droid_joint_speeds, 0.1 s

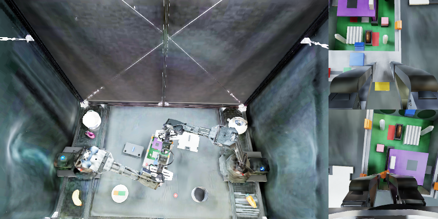R joints -23 28 -6 13 70 -110, 134 -27 56, -20 3 -98, 13 99 1, 10. L joints -17 27 -2 35 70 -108, -25 3 70, 53 -14 -83, -23 -97 1, 20. Camera -227 6 1251, 45 -1 -89, 2 -100 2

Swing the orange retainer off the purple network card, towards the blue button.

[0.05, 0.06, -0.11, -0.07, 0.16, -0.58, 1.00, 0.00, -0.01, 0.01, 0.00, 0.00, 0.00, 0.67]
